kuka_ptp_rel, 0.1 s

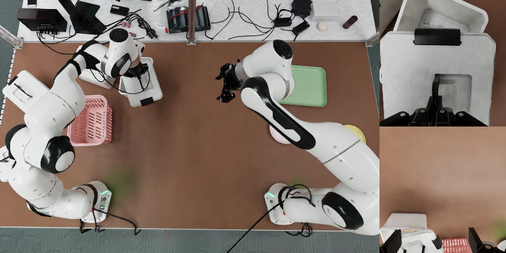R joints 11 0 21 -103 22 115 115, 482 -122 424, -2 40 -91, -100 -2 1, 89. L joints -9 26 -18 -90 9 114 -49, 619 268 242, 0 1 -100, 35 -94 -1, 8. Camera 142 -3 1302, 19 0 -98, 1 -100 0

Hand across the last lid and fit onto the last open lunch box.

R: PTP_REL {A1 -0.04, A2 0.31, A3 -0.04, A4 0.32, A5 0.04, A6 -0.10, A7 -0.14}
R: GRIP(88.8)
L: PTP_REL {A1 0.58, A2 0.45, A3 -0.10, A4 0.23, A5 0.21, A6 0.21, A7 2.59}
L: GRIP(0.0)
